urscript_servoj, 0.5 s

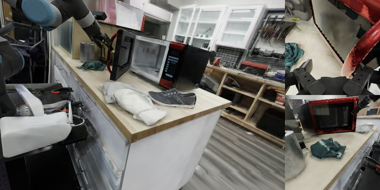R joints -199 -112 139 -159 -65 -25, 468 91 185, 71 20 -67, 28 -96 0, 85. Camera 130 -659 267, 62 69 -37, 78 -60 19
servoj([-3.4766, -1.9538, 2.4320, -2.7831, -1.1273, -0.4448])
rq_move(0)

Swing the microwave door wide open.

servoj([-3.2936, -1.9762, 2.4555, -2.8606, -1.3264, -0.2333])
